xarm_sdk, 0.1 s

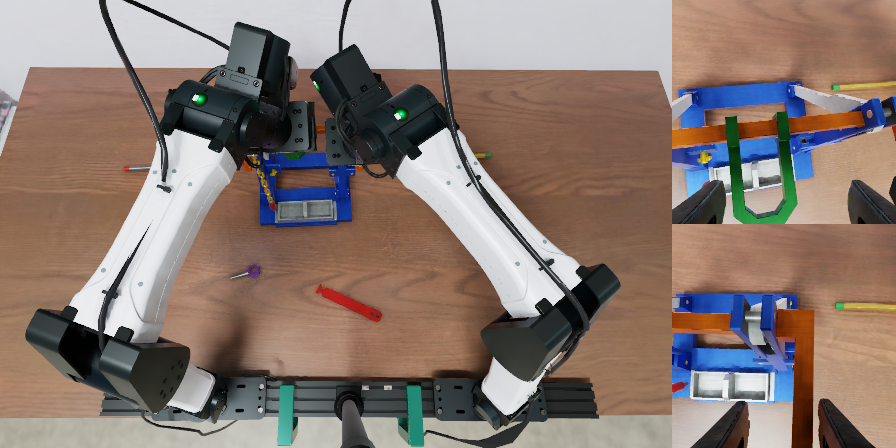R 398 1 247, 49 9 -87, 9 -99 -6, 34. L 407 96 265, 48 -24 -84, -7 -97 24, 60. Camera 60 34 796, 34 -1 -94, 0 -100 1
right.set_servo_cartesian([397.9, 0.8, 247.3, -176.3, -29.7, 3.5])
right.set_gripper_position(318)
left.set_servo_cartesian([406.9, 96.4, 264.6, 164.4, -29.0, 3.5])
left.set_gripper_position(558)

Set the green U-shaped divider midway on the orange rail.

right.set_servo_cartesian([358.7, -19.4, 286.1, -179.3, -30.4, 7.9])
right.set_gripper_position(389)
left.set_gripper_position(563)
